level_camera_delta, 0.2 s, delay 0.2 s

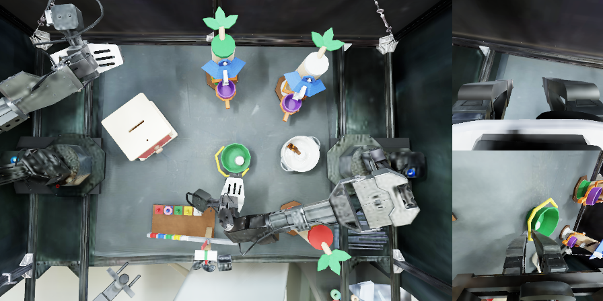R 48 795 -43, 2 83 56, 9 -56 82, 6. L -309 648 295, -12 77 63, 98 1 18, 34. Camera 852, 3 100 6, 100 -3 0

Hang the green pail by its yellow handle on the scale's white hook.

R496474505473500528494 L500500500500500500501
